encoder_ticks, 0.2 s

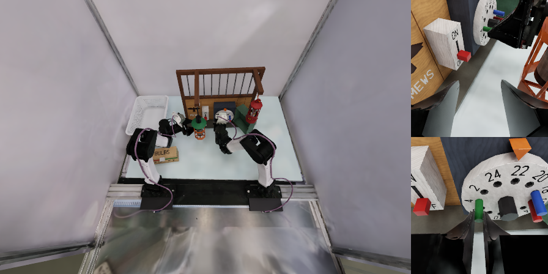R joints 43 114 50 58 43 4, 434 -57 123, 100 -1 -7, -1 -100 -1, 10. L joints -9 108 39 69 54 1, 391 106 141, 45 -89 1, -89 -45 -1, 60. Camera -180 7 961, 50 2 -86, 1 -100 -2
2538,3350,2622,2712,2538,2097,10,1941,3278,2489,2832,2666,2058,60

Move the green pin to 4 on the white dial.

2529,3364,2627,2715,2519,2096,0,1941,3278,2489,2832,2666,2058,60
